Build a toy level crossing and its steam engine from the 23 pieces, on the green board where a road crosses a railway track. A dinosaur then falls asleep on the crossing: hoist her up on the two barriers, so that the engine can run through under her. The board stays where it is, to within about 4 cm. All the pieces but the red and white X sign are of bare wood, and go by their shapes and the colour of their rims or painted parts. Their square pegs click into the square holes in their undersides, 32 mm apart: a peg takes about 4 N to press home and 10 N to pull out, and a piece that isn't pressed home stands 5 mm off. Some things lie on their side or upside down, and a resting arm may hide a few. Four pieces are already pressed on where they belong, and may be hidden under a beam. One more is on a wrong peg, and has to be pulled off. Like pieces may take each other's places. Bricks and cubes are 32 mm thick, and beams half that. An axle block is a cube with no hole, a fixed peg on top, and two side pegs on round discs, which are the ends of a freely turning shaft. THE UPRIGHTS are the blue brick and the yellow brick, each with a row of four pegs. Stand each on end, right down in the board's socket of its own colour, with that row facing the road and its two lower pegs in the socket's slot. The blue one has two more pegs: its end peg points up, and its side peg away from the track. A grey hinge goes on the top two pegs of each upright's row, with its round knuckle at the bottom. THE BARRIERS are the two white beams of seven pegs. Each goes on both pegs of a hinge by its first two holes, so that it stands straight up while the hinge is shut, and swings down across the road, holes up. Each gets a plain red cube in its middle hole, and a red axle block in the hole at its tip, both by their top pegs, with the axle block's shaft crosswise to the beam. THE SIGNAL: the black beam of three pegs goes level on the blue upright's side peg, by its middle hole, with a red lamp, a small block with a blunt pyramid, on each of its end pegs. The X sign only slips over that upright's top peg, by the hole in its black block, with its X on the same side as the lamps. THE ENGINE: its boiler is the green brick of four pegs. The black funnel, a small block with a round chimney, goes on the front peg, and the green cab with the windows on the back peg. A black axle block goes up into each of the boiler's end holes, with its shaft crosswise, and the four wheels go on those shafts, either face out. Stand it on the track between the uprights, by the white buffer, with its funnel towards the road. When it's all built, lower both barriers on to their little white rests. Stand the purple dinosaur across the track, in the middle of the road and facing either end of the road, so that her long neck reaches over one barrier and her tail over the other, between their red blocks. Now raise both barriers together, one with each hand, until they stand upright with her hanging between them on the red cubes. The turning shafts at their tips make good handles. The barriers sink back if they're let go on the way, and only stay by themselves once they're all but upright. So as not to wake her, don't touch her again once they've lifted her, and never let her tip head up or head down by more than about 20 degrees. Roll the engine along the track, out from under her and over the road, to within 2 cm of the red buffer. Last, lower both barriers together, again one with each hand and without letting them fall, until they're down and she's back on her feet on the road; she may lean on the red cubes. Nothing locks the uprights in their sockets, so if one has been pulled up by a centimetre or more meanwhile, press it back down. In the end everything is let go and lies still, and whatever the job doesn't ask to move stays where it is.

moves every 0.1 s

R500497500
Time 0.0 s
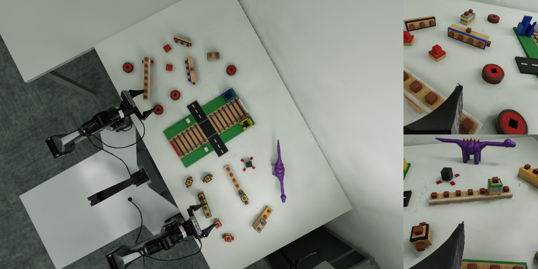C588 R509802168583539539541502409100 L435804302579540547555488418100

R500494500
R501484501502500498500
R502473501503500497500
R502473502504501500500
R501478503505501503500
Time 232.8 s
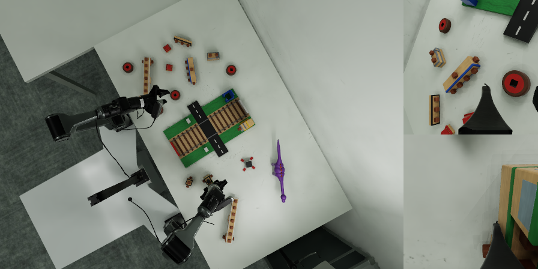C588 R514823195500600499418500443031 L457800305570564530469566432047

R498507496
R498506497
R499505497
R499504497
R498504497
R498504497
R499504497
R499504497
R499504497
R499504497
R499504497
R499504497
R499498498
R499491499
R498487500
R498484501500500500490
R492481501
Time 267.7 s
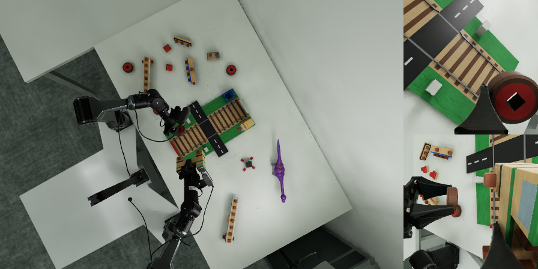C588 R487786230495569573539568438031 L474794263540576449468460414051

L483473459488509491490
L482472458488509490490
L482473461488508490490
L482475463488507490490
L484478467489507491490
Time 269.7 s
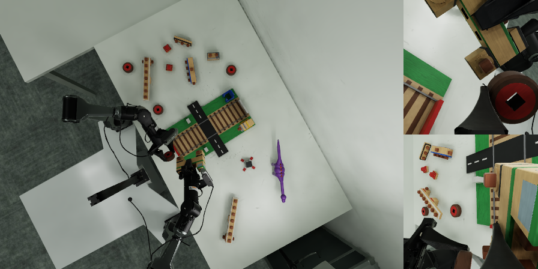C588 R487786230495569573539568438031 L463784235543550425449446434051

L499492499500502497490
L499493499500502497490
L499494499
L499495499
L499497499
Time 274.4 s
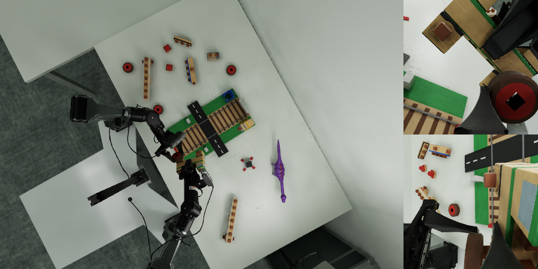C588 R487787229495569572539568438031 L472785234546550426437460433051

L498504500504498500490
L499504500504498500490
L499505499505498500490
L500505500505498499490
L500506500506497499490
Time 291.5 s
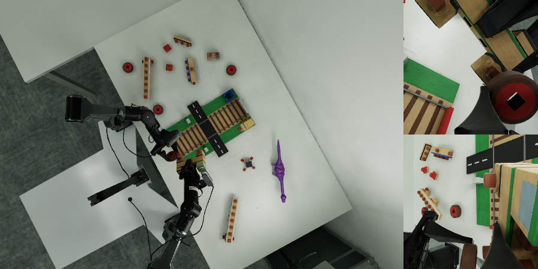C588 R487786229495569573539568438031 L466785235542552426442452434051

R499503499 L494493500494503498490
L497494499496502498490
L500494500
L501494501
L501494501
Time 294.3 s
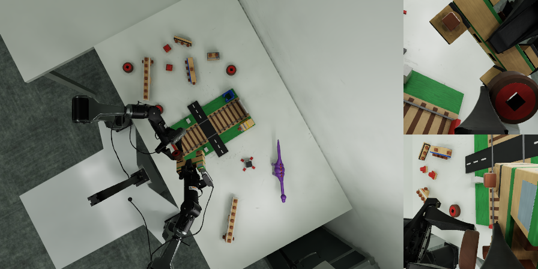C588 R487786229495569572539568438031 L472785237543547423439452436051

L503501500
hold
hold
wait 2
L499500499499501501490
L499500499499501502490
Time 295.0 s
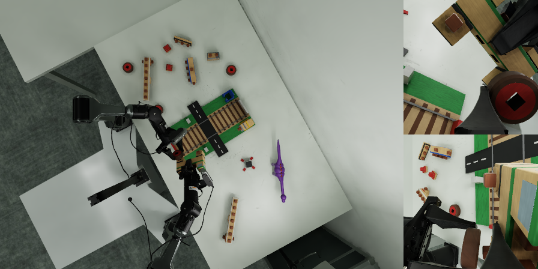C588 R487786229495569572539568438031 L472786237544548424440453436051

L498500498498501502490
L498500498498501503490
L497500498498501503490
L498500498498501503490
L498501498
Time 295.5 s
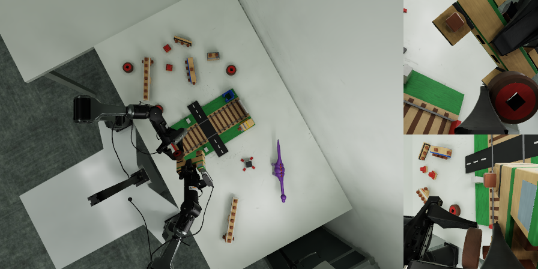C588 R487786229495569572539568438031 L472786236542547423440451437051

L500503497
L500504497
L501504497
L500502497
L500502499
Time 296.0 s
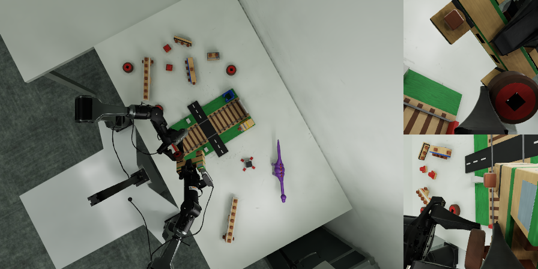C588 R487787229495569572539568438031 L472787235541547422441449438051

L499502499
L499501498
L498501497
L498501497
L497501496
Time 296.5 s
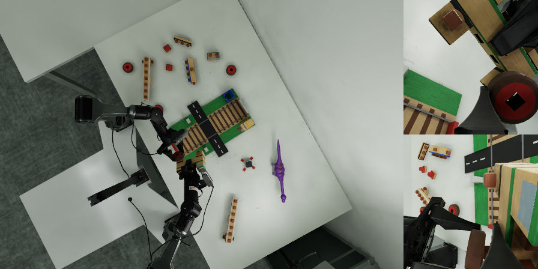C588 R487787229495569572539568438031 L472787235541547422441449438051

L497501496
L496500495
R500498501 L495499495
R501498501 L496499496
R501498501 L496499496
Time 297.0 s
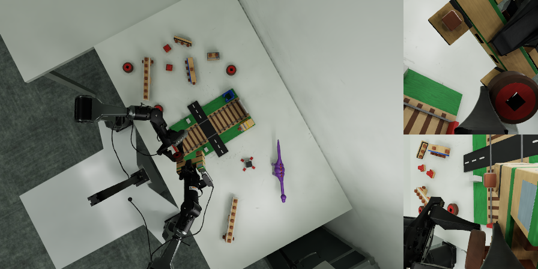C588 R487787229495570572540567437031 L472787235542548423441450437051

R501498501 L496499496
R500498501 L496499496
R500498501 L496499496501499500490
R501498501 L496499497502499500490
R501498501 L497499497502498500490
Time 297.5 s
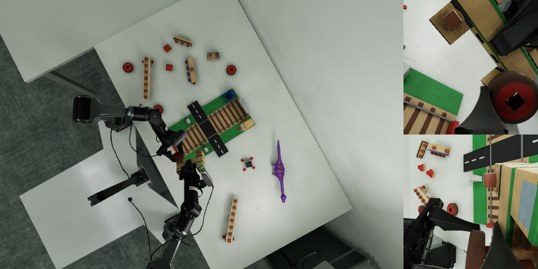C588 R487787229495570571540567437031 L472787234544549425442451435051

R501498501 L497500497503499499490
R501498501 L497500497503499499490
R501498502 L497500497503499499490
R500498501 L497500497503499499490
R500498501 L498500497503500499490
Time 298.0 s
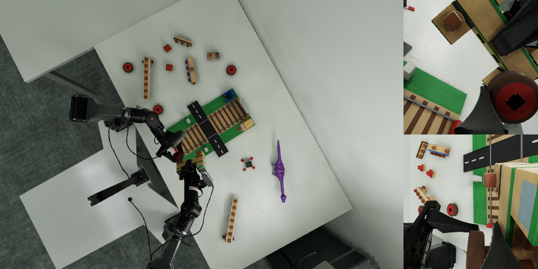C588 R487787229495570571540567437031 L472787234548551429444455430051

R500498501 L498501497504499499490
R500498501 L499501498504499499490
R500499501 L499501498505498499490
R500499501 L500501498505498499490
R500498501 L501502498505498499490
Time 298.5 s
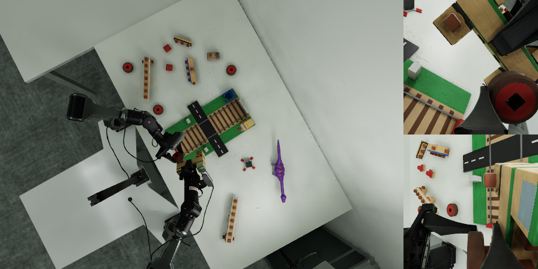C588 R487787229495570571540567437031 L472787234551554433446460426051

R500498502 L501502498505498499490
R500498502 L501501498503499499490
R500498502
R500497502
R499498502
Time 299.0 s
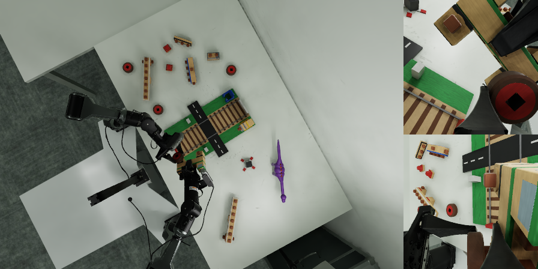C588 R488788229495570571540567437031 L472787234553555436447462424051

R499498502
R499498502
R499498502
R499498501
R499498501
R499498501
R499498501
R499498501
R500498501 L500502500
R500498501 L501503500
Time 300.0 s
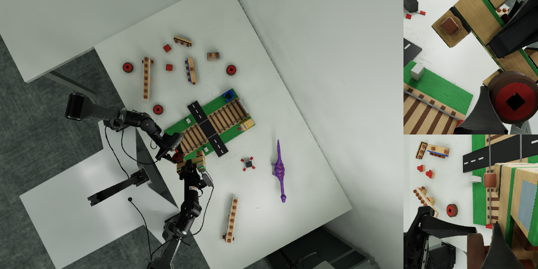C588 R487788229495570571540567437031 L472786234553555436447462424051

R500498501 L501503500
L498499503
L496495507
L495493508
L495494508
R502503497 L494498507499503501490
R502505496 L493500506498505501490
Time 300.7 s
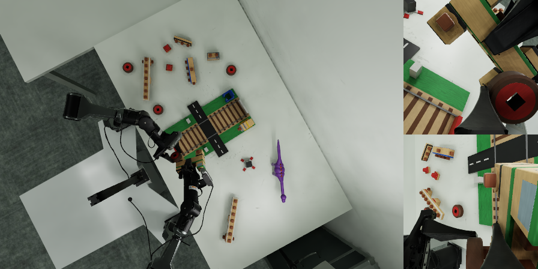C588 R487785230495568573537570438031 L470784235551555433446460426051

R502506496498499498490 L492500504496506501490
R501506495497498498490 L492500504495506500490
R500506495497498498490 L493501504495506500490
R499506496497498498490 L493501504495506500490
R499506496498498499490 L493502504495506500490
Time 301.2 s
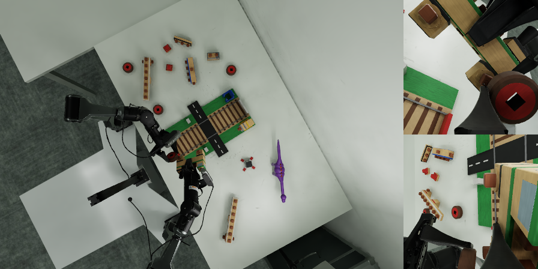C588 R487786230496568573538569438031 L466783235544549425439455435051

R498505497 L493503505495505500490
R498504497 L496504504497503500490
R498503498 L499504504
L502504504
L503504505
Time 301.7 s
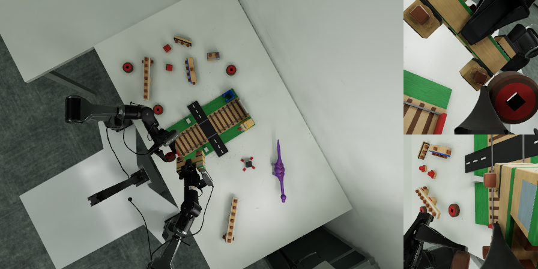C588 R487787229495569572539568438031 L464783234541546421436453439051

L502504505
L502503505
L502503504
L501502502
hold
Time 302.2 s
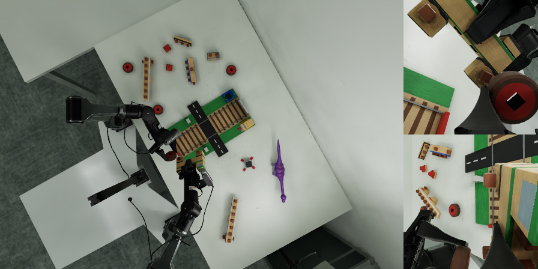C588 R487787229495569572539568438031 L465783236541546422437453439051

hold
hold
L506501502500498501490
L510502503499497502490
L513502504499496503490
L512499504499496501490
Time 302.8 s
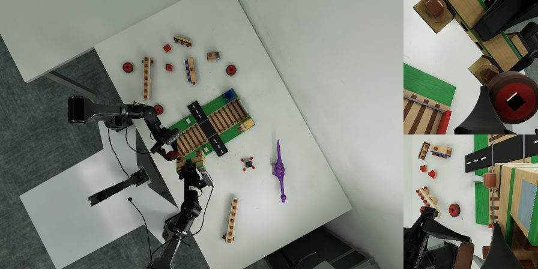C588 R487787229495569572539568438031 L466785236541547422439450438051

L512498503499495501490
L513498502498494501490
L515499502498494502490
L513499502499495501490
L512499501500495500490
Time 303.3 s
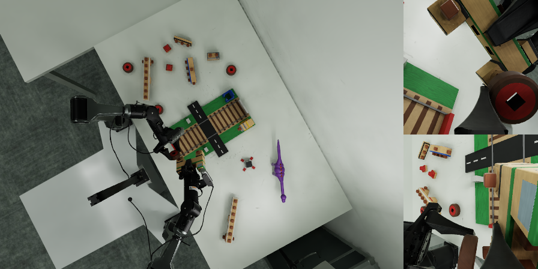C588 R487787229495569572539568438031 L469786237543547422443447437051

L511500500500496500490
L510499500500496500490
L508498500
L507497501
L506497501
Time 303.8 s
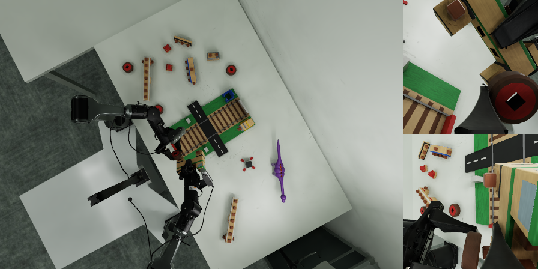C588 R487787229495569572539568438031 L470787236544547423445447436051

L506496501
L506496501
L505497501
L503498500
hold
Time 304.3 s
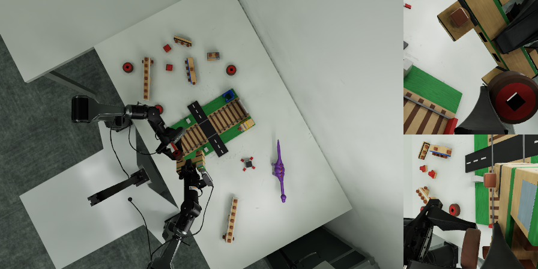C588 R487787229495569572539568438031 L472786237545547424445447435051

hold
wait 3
L499501500500500501490
hold
L499501500499500502490
hold
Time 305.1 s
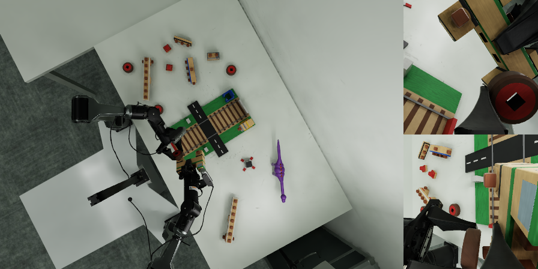C588 R487787229495569572539568438031 L472786237545547424446446435051

hold
L499500500499499502490
hold
hold
hold
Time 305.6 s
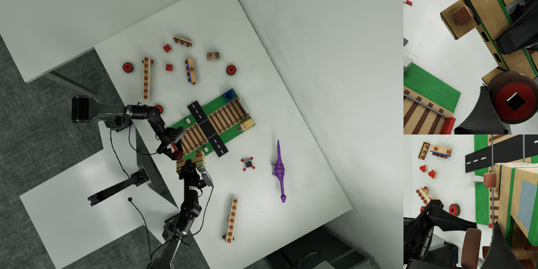C588 R487787229495569572539568438031 L472786237545547424448444435051

L500500499500500501490
L500500499500499502490
hold
L500500500499499502490
hold
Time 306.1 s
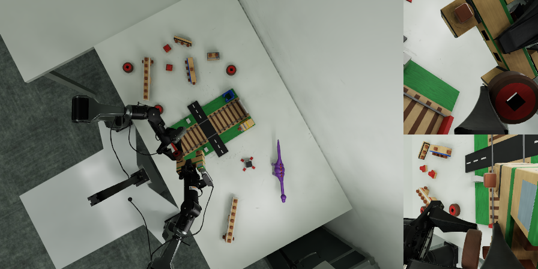C588 R487787229495569572539568438031 L472786236545547424450443435051

hold
L500500500499499501490
hold
L501500500499499502490
hold
L500500500499499502490
hold
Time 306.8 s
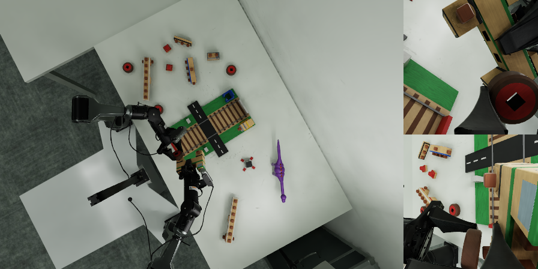C588 R487787229495569572539568438031 L472786236545547424452441435051

L500501500500499502490
hold
L500502498
L501503497
L502503497
